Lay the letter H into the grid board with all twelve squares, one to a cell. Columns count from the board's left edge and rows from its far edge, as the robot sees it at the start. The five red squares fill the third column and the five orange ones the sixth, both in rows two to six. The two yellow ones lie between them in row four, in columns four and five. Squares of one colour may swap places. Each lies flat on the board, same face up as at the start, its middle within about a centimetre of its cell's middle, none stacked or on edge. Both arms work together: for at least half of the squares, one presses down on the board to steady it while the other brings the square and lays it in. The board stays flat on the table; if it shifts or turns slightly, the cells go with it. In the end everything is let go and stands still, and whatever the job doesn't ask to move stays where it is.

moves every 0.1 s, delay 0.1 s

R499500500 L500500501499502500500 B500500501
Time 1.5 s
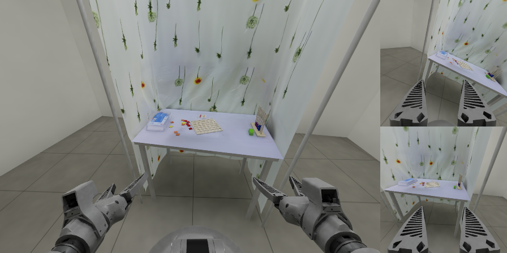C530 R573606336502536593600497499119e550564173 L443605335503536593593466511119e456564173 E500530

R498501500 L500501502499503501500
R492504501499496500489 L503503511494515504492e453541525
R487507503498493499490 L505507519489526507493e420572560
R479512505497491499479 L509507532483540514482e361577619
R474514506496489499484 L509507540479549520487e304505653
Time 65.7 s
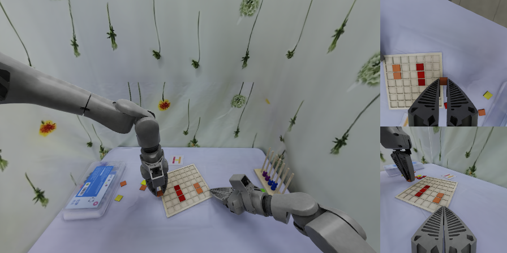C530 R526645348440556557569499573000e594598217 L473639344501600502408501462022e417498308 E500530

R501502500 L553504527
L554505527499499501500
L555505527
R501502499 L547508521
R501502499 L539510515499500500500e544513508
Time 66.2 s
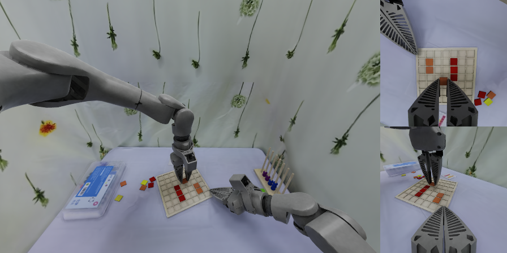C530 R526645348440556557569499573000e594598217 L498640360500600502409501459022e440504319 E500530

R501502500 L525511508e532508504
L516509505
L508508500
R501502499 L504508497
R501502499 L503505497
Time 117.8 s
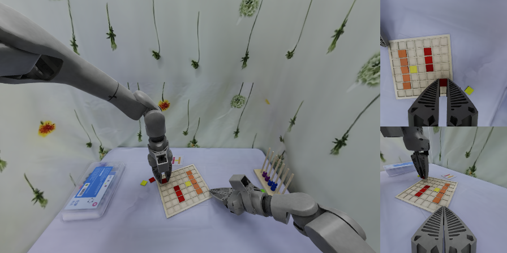C530 R525645348440556557568499573000e594598218 L475641360501600501406501465022e437493315 E500530

R502502501 L526510500500496501500
R502502501 L511508499
R502502501 L505507500e501508504
R502502500 L501504500
R502502500
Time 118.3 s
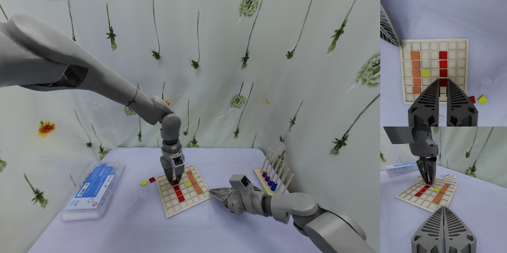C530 R525645348440556557568499573000e594598218 L485645360500600501409500460022e444497318 E500530

R502502501
R502502501
R502502501
R502502500
R502502500
R502502501
R502502501
R502502501
R502502500
R502502500
R502502501
R502502501 L500501500
R502502501 L500502500
R502502500 L501502500
R502502500 L501502500
R502502501 L501501500500499500510
R502502501 L500501500500499500510
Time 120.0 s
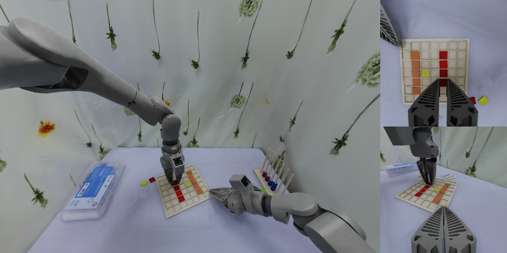C530 R525645348440556557568499573000e594598218 L485646360500600501409500459024e444498318 E500530

R502502501 L501501499500500500507
R502502500
R502502500
R502502501
R502502501 L499494500500501500500
R502502501 L498488500499503500500
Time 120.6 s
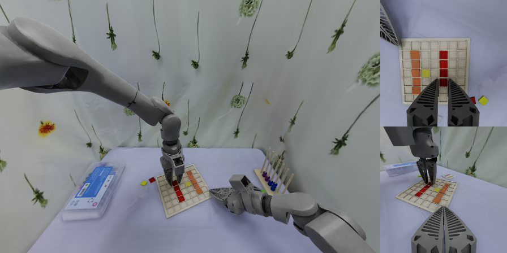C530 R525645348440556557568499573000e594598218 L485646360500600501409500459031e444498318 E500530

R502502500 L490487502499514500500
R502502500 L483489505500524499500
R502502501 L473493506500534500500
R502502501 L467495506499542500500
R502502501 L464498504499545500500
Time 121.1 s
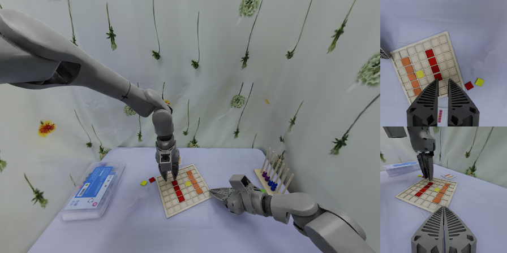C530 R525645348440556557568499573000e594598218 L476641363500600502400500507031e441496317 E500530

R502502500 L467500502499541500500
R502502500 L479500498498526500500
R502502501 L481501498498523501500
R502502501 L483502500499520501500
R502502501 L476503499498528500500
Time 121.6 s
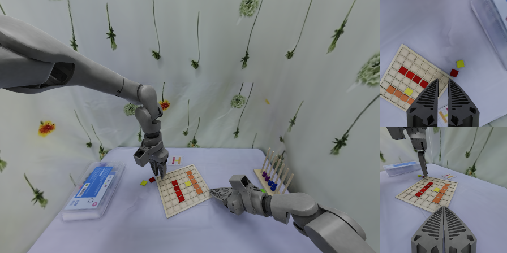C530 R525645348440556557568499573000e594598218 L464640365501600502418499557031e437497316 E500530

R502502500 L475506501499532500500
R502502500 L474509500498533500500
R502502501 L483510499499522500500
R502502501 L492509500499511500500
R502502501 L497507501500504500500
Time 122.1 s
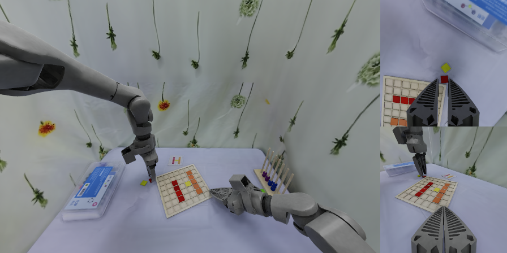C530 R525645348440556557568499573000e594598218 L455644366501600500447500585031e433497315 E500530

R502502500 L497507501
R502502500 L498505500
R502502501 L498503499
R502502501 L498502500
R502502501 L498501500
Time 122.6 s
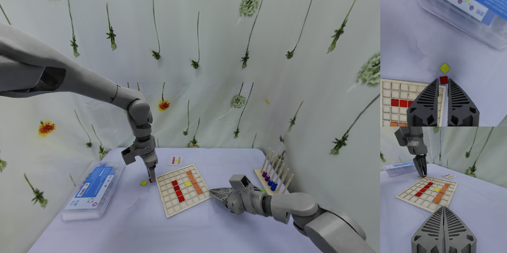C530 R525645348440556557568499573000e594598218 L455646366501600500449500586031e433498316 E500530

R502502500 L498501500
R502502500 L498501500
R502502501
R502502501
R502502501
R502502500
R502502500
R502502501
R502502501
R502502501 L498501500500493500500
R502502500 L497502500500486500500
R502502500 L497503499499490500500
R502502501 L497503499
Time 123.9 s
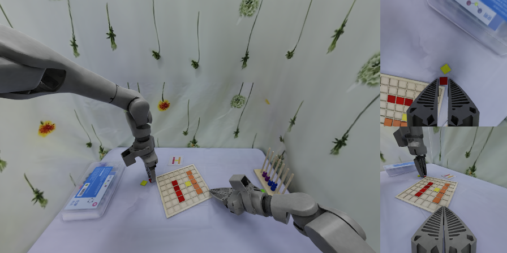C530 R525645348440556557568499573000e594598218 L454646366501600501440500580031e433499316 E500530

R502502501 L499503499
R502502501 L500502499
R502502500 L500502499
R502502500
R502502501 L500501500500501501489
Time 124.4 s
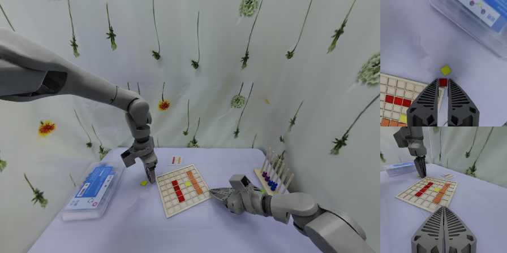C530 R525645348440556557568499573000e594598218 L454647366501600500438501579031e433500316 E500530

R502502501 L500501500500501501489
R502502501 L500501500500501500494
R502502500
R502502500
R502502501
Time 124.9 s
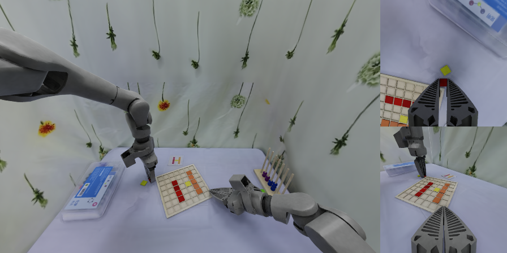C530 R525645348440556557568499573000e594598218 L454647366501600500439501579022e433500316 E500530

R502502501 L501493500500498500500
R502502501 L502485500
R502502500 L510482500500488500500
R502502500 L516484501500478500500
R502502501 L520490501500468501500
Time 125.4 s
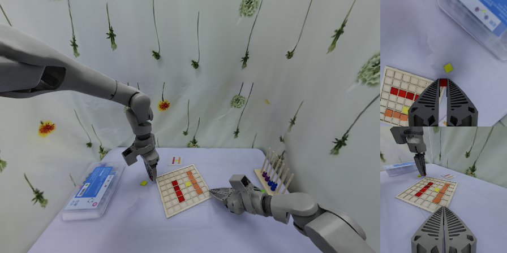C530 R525645348440556557568499573000e594598218 L458642366502600500426501567022e434498316 E500530

R502502501 L523496501500465501500
R502502501 L517498501500474501500
R502502500 L519500503500470501500
R502502500 L525500503500463500500
R502502501 L528500505501458501500
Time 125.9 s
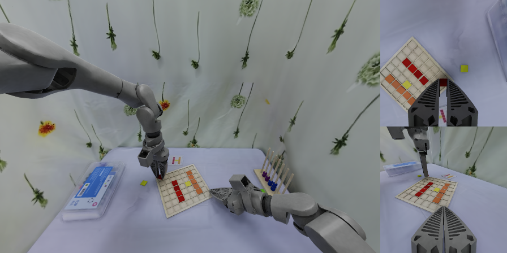C530 R525645348440556557568499573000e594598218 L468641365501600499403502524022e438499317 E500530

R502502501 L527501505501458502500
R502502501 L523504503501465501500
R502502500 L518507503501472501500
R502502500 L512508502500483500500
R502502501 L507508501500491500500
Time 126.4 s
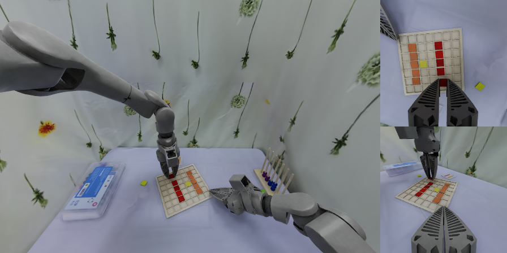C530 R525645348440556557568499573000e594598218 L481643367500600501407501462022e442499318 E500530

R502502501 L503508499500496500500
R502502501 L503506500
R502502500 L502504499
R502502500 L502501500
R502502501
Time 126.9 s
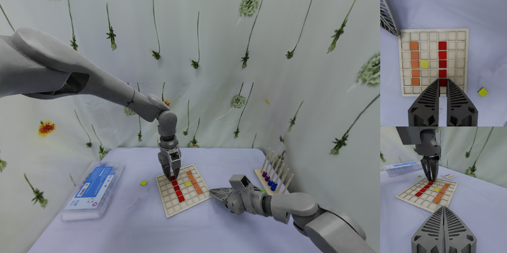C530 R525645348440556557568499573000e594598218 L481645367500600501409500459022e443501319 E500530

R502502501
R502502501
R502502500
R502502500
R502502501
R502502501
R502502501
R502502500
R502502500
R502502501
R502502501 L501501500
R502502501 L502502500
R502502500 L502503499
R502502500 L501502499
R502502501 L500502500500500500510
R502502501 L500501500500500500510
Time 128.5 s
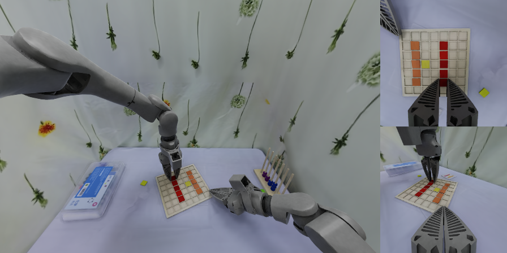C530 R525645348440556557568499573000e594598218 L482645367500600501409501459023e443501319 E500530

R502502501 L500501500500500500507
R502502500 L499501499
R502502500
R502502501
R502502501 L497495501
